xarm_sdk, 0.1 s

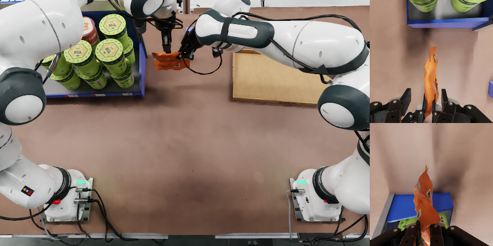R 513 47 225, 0 58 -82, -100 0 0, 15. L 510 88 288, -1 0 -100, 100 2 -1, 50. Camera -91 13 1034, 35 1 -94, 0 -100 -1
right.set_servo_cartesian([513.4, 47.2, 224.6, -180.0, 35.3, -89.7])
right.set_gripper_position(141)
left.set_servo_cartesian([510.2, 87.9, 288.3, -179.7, 0.1, 91.2])
left.set_gripper_position(473)

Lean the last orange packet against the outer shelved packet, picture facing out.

right.set_servo_cartesian([508.6, 45.1, 225.6, -180.4, 35.2, -89.7])
right.set_gripper_position(0)
left.set_servo_cartesian([510.6, 87.2, 287.7, -179.6, 0.0, 91.1])
